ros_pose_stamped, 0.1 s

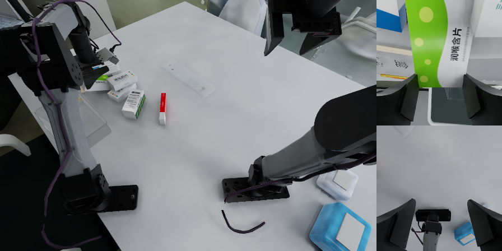R 271 -273 319, 46 -1 -89, -2 -100 0, 87. L 446 368 75, -3 15 -99, -80 -59 -7, 66. Camera -83 -2 552, 52 -6 -85, -7 -100 3
right_pose: {position: {x: 0.2706, y: -0.2728, z: 0.3189}, orientation: {x: 0.972, y: -0.007, z: 0.235, w: 0.003}}
right_gripper: {position: 0.0870}
left_pose: {position: {x: 0.4463, y: 0.3682, z: 0.0749}, orientation: {x: -0.891, y: 0.447, z: 0.046, w: 0.059}}
left_gripper: {position: 0.0656}

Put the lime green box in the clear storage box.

left_pose: {position: {x: 0.4158, y: 0.3898, z: 0.1396}, orientation: {x: -0.916, y: 0.396, z: -0.006, w: 0.066}}
left_gripper: {position: 0.0591}
